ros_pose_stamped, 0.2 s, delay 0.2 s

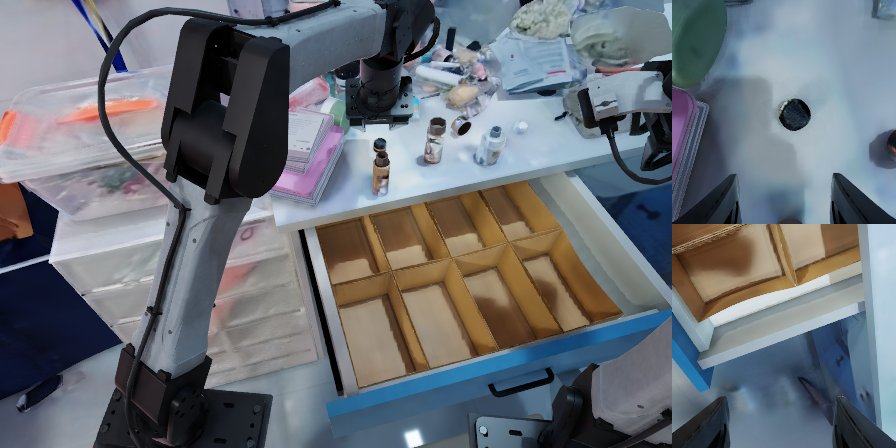R 328 -327 193, 17 -7 -98, 98 4 17, 52. L 475 8 90, 37 2 -93, 8 -100 1, 45. Camera -89 2 567, 59 9 -80, 10 -99 -5
right_pose: {position: {x: 0.3277, y: -0.3268, z: 0.1929}, orientation: {x: 0.693, y: 0.715, z: 0.037, w: 0.086}}
right_gripper: {position: 0.0515}
left_pose: {position: {x: 0.4754, y: 0.0078, z: 0.0904}, orientation: {x: -0.982, y: -0.040, z: -0.187, w: 0.002}}
left_gripper: {position: 0.0452}

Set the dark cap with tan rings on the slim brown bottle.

right_pose: {position: {x: 0.3195, y: -0.3258, z: 0.1902}, orientation: {x: 0.694, y: 0.716, z: 0.029, w: 0.069}}
right_gripper: {position: 0.0504}
left_pose: {position: {x: 0.4808, y: -0.0017, z: 0.0809}, orientation: {x: -0.980, y: -0.048, z: -0.192, w: 0.009}}
left_gripper: {position: 0.0444}
